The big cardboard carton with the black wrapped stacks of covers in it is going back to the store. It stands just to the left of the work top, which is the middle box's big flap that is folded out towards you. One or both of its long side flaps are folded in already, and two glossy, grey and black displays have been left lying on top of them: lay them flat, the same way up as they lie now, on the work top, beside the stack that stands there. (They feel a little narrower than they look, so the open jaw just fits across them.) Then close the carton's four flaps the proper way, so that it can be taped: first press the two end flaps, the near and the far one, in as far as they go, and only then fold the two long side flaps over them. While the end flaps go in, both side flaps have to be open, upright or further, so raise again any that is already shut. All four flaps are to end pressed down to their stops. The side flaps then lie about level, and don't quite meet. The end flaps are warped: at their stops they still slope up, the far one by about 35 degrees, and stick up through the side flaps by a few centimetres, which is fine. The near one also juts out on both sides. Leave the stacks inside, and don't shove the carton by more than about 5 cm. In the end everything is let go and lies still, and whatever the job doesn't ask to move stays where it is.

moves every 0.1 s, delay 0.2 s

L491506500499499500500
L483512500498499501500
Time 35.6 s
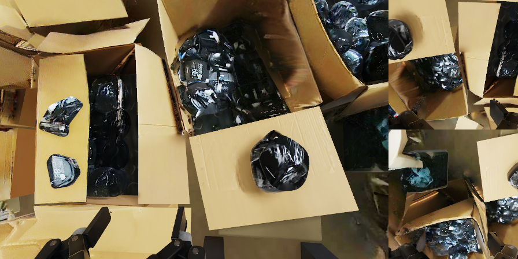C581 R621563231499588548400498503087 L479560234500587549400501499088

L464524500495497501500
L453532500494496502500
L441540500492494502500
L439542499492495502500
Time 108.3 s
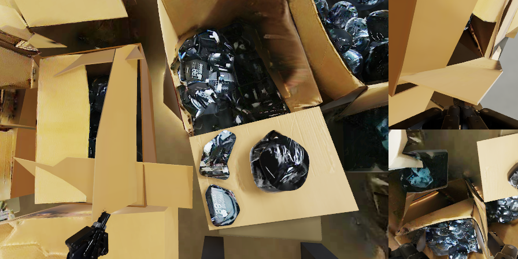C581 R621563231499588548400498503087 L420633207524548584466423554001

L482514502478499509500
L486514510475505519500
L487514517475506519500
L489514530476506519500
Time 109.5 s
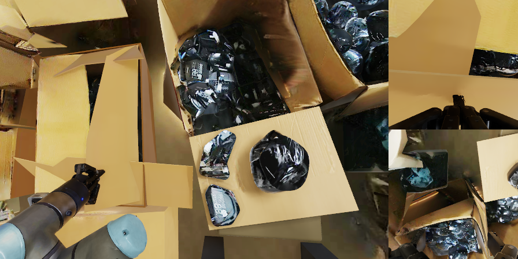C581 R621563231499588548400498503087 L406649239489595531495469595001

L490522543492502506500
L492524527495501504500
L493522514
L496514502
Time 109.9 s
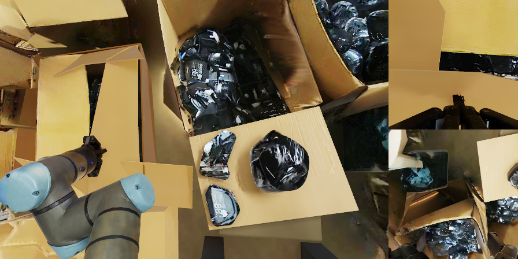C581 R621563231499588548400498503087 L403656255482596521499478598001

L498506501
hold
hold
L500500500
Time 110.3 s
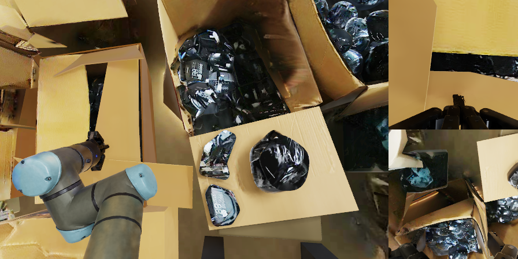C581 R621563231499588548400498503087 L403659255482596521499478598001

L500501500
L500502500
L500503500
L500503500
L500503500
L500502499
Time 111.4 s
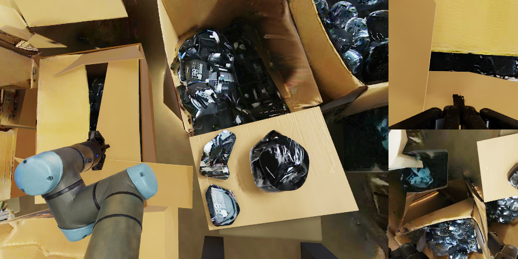C581 R621563231499588548400498503087 L402661256482596521499478598001

L501503499
L500503500
L500503500
L500503500
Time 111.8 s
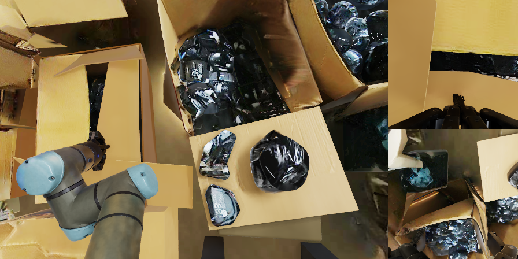C581 R621563231499588548400498503087 L403662256482596521499478598001

L500503500
L500500500
hold
L500499499
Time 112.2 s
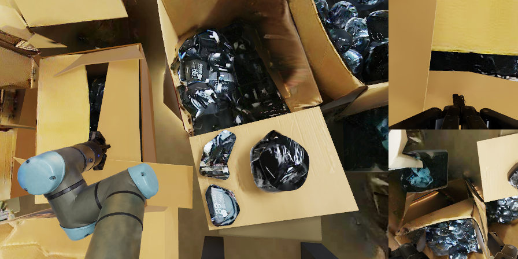C581 R621563231499588548400498503087 L402662256482596521499478598001

hold
L500489499
L500480500
L502459496500500500528
L504446491500500500528
L506438484501500500540
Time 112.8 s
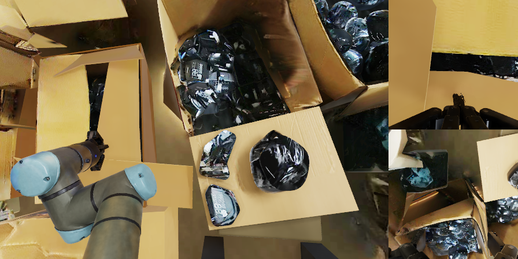C581 R621563231499588548400498503087 L403656255482596521499479598001

L506441482501500500540
L505457484500500500540
L504471489500500500540
L501488495500500500539
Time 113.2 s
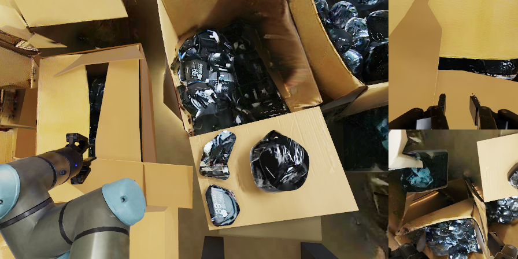C581 R621563231499588548400498503087 L405635249482596521499478598049

L500494498500500500527
L500500500500500500515
hold
hold
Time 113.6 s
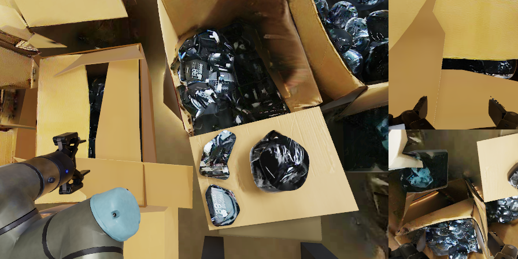C581 R621563231499588548400498503087 L405632248482596521499478598088

hold
hold
hold
hold
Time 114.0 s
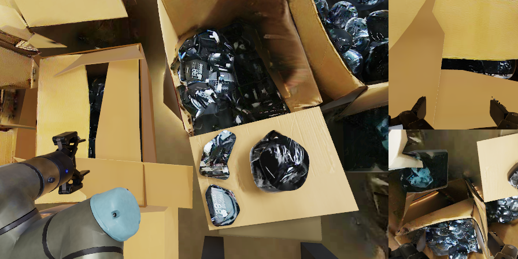C581 R621563231499588548400498503087 L405632248482596522499478598088

hold
hold
hold
hold
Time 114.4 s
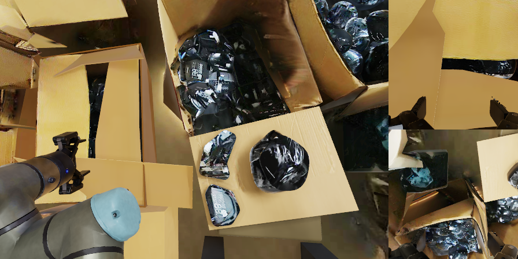C581 R621563231499588548400498503087 L405632248482596522499478598088

hold
hold
hold
hold
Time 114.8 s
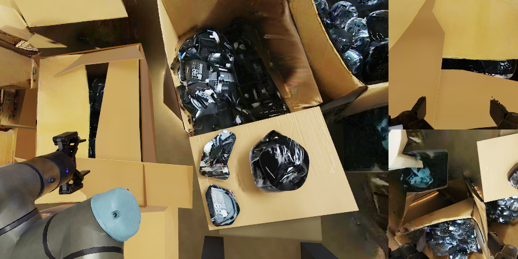C581 R621563231499588548400498503087 L405632248482596522499478598088

done
